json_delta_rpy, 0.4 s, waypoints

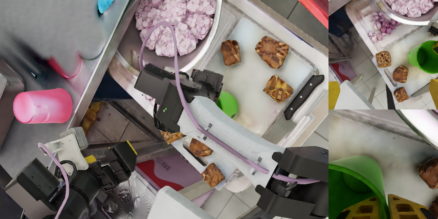R 346 100 113, 15 19 -97, 76 -64 -1, 7. L 278 271 305, 47 -1 -88, 0 -100 2, 94. Camera 212 -288 960, 14 52 -85, -31 -79 -53

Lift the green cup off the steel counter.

{"right": {"position": {"x": -18.0, "y": -6.1, "z": 33.8}, "rotation": {"roll": 1.2, "pitch": 0.7, "yaw": 0.1}, "grip": 0.00}, "left": {"position": {"x": 11.8, "y": -29.7, "z": -2.9}, "rotation": {"roll": 0.9, "pitch": -14.5, "yaw": -15.7}}}
